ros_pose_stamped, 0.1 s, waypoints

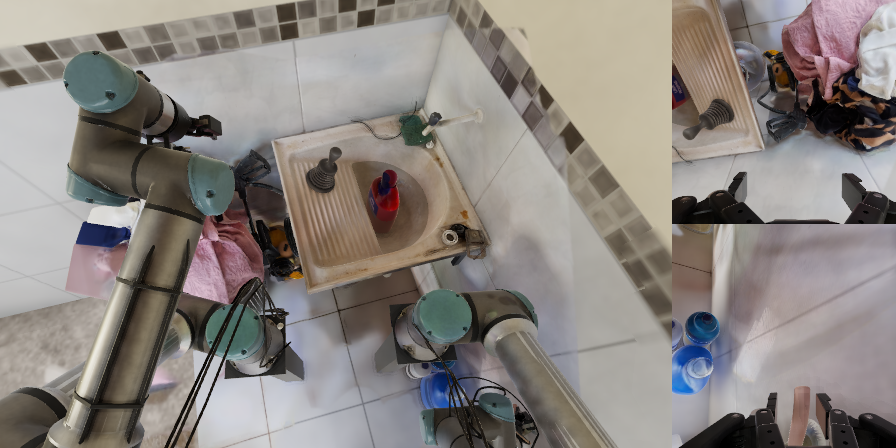R -224 -504 -201, 34 -55 -77, 6 -80 60, 40. L 377 287 423, 49 0 -87, 1 100 0, 87. Camera -153 11 991, 46 -2 -89, -7 -100 -1
right_pose: {position: {x: -0.2235, y: -0.5045, z: -0.2012}, orientation: {x: 0.936, y: 0.082, z: 0.156, w: 0.305}}
right_gripper: {position: 0.0402}
left_pose: {position: {x: 0.3770, y: 0.2865, z: 0.4231}, orientation: {x: 0.003, y: 0.968, z: -0.001, w: 0.252}}
left_gripper: {position: 0.0875}

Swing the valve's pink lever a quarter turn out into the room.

right_pose: {position: {x: -0.2126, y: -0.5202, z: -0.2267}, orientation: {x: 0.935, y: 0.090, z: 0.159, w: 0.302}}
right_gripper: {position: 0.0401}
